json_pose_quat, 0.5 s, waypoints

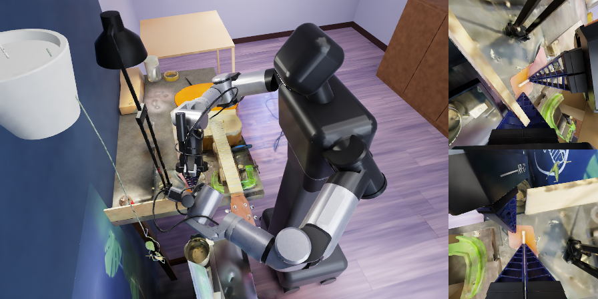R 429 -27 17, 9 49 -87, 98 -18 0, 4. L 415 12 14, 6 -67 -74, -46 -68 57, 0. Camera 438 573 874, -15 -67 -73, -98 22 0
{"right": {"position": [0.429, -0.027, 0.017], "rotation": [0.165, -0.742, -0.619, -0.197], "gripper": 0.004}, "left": {"position": [0.415, 0.012, 0.014], "rotation": [0.340, 0.909, -0.214, 0.111], "gripper": 0.000}}

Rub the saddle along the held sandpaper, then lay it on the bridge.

{"right": {"position": [0.431, -0.030, 0.017], "rotation": [0.170, -0.739, -0.620, -0.201], "gripper": 0.000}, "left": {"position": [0.414, 0.014, 0.009], "rotation": [0.331, 0.914, -0.208, 0.110]}}
